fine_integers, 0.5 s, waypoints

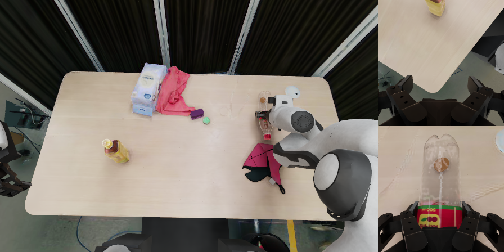R 641 -355 33, 50 -1 -87, -1 -100 1, 59. L 280 440 354, -1 0 -100, -81 -59 0, 85. Camera 206 2 902, 38 1 -93, 5 -100 1
64074,-35479,3340,30288,-97,8034,5909,27982,44031,35383,28012,-14166,-68,8490

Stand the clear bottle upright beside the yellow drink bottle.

64235,-35432,8178,30281,-172,8053,1841,27978,44036,35373,28022,-14151,-70,8489
